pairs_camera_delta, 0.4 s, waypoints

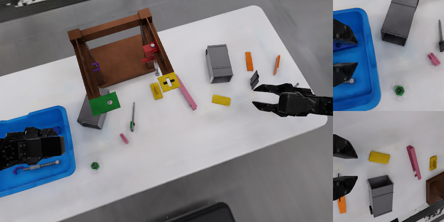R 300 -47 775, -47 -16 87, 8 -99 -14, 33. L -345 94 716, 7 3 100, 9 100 -4, 33. Camera 817, 0 -35 -94

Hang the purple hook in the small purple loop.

R: position x=+68 y=-7 z=+8 rotation rx=-5.1 ry=+14.9 rz=-20.3 grip=+1 | L: position x=-87 y=+53 z=-3 rotation rx=-22.2 ry=-4.8 rz=-5.1 grip=+1
